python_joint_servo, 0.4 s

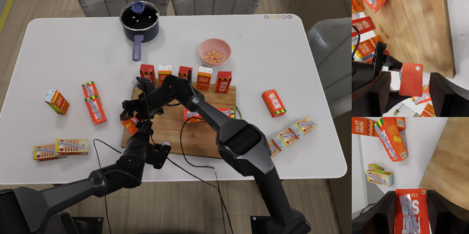R joints 38 136 -115 46 58 4, 356 152 92, -11 69 -71, 19 -69 -70, 41. L joints -54 86 -42 63 41 15, 286 111 120, 70 2 -71, -64 46 -62, 55. Camera -9 -1 863, 43 0 -90, -1 -100 0
right.servo_j([0.659, 2.380, -2.012, 0.803, 1.009, 0.072])
right.gripper.move(0.041)
left.servo_j([-0.948, 1.503, -0.731, 1.099, 0.718, 0.261])
left.gripper.move(0.055)

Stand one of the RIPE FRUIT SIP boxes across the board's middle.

right.gripper.move(0.035)
left.servo_j([-0.914, 1.584, -0.770, 1.106, 0.721, 0.277])
left.gripper.move(0.038)
